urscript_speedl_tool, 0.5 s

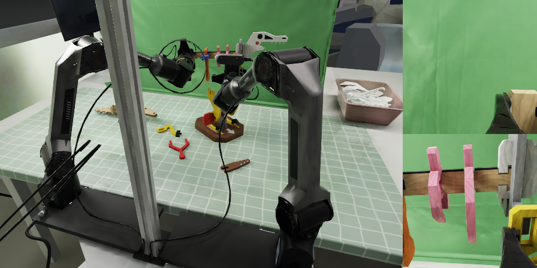R 124 288 858, 25 -5 97, 97 -5 -25, 25. L -53 266 966, 2 3 100, -9 -100 3, 24. Camera 531, 0 54 84, 100 0 0

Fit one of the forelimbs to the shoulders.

speedl(in_tool([-0.001, -0.001, 0.014, -0.01, 0.00, 0.00]), a=5) # right
rq_move(255) # right
speedl(in_tool([0.000, 0.000, 0.000, 0.00, 0.00, 0.00]), a=5) # left
rq_move(255) # left
